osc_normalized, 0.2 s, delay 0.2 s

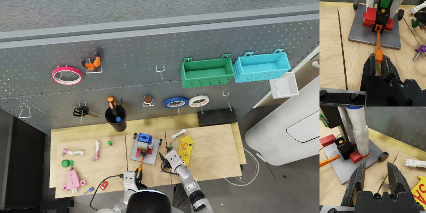R 296 -19 103, 68 60 -42, 65 -76 -2, 37. L 201 86 71, 85 -16 -51, -15 -99 5, 12. Camera 75 -10 1257, 36 2 -93, 8 -100 1

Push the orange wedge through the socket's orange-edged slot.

[0.000, 0.000, 0.000, 0.000, 0.000, 0.000, 0.12, 0.010, -0.002, 0.003, 0.000, 0.000, 0.000, 1.00]
